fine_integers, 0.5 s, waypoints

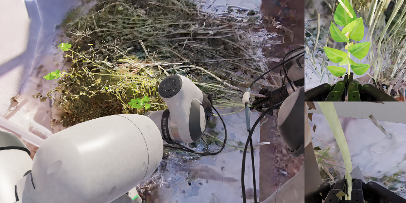R 500 -296 91, -7 57 -82, -99 -12 0, 10. L 379 -98 211, 23 -41 -88, 96 -7 28, 5. Camera 65 -4 915, 42 19 -89, 22 -97 -11
50025,-29592,9055,-19999,17719,6265,1039,37894,-9833,21103,20020,17518,-1435,476

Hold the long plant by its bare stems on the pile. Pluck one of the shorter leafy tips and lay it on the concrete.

50025,-29592,9056,-19999,17718,6257,0,36494,-21597,14322,19978,17558,-1410,469
